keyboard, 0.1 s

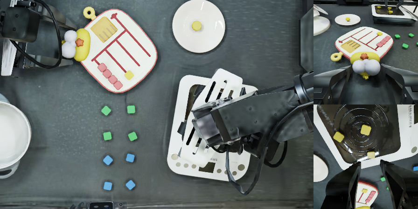R 158 816 -18, 0 100 1, -42 1 -91, 30. L -60 866 105, 87 47 -15, -14 -5 -99, 54. Camera 884, 11 99 0, 99 -11 0

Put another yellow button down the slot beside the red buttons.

R> f2 L> x40
